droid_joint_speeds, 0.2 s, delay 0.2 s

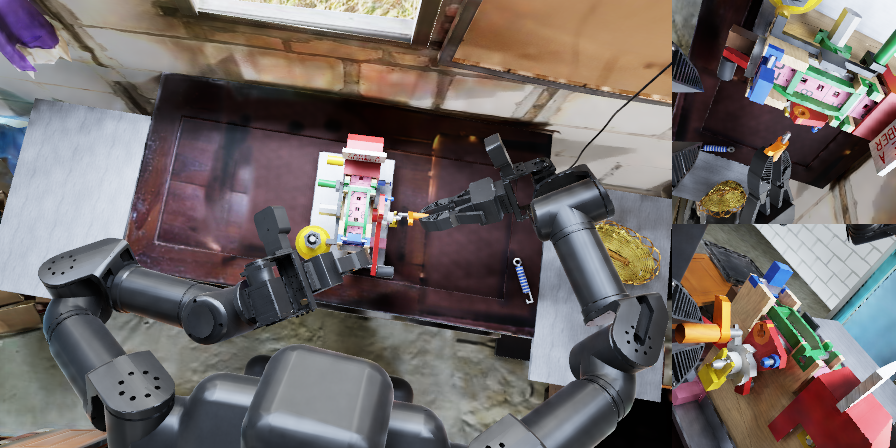R joints -60 -47 72 -72 -53 33 85, 417 -144 183, -37 86 -36, 73 3 -69, 14. L joints -45 47 -71 -156 129 -33 76, 297 -20 283, 38 -55 -75, 34 -66 66, 37. Camera 148 -8 1376, 19 3 -98, 16 -99 0

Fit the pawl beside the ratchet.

[0.00, 0.02, 0.00, -0.01, -0.01, 0.02, -0.03, 1.00, -0.07, 0.03, -0.06, -0.01, 0.03, -0.05, -0.05, 0.60]
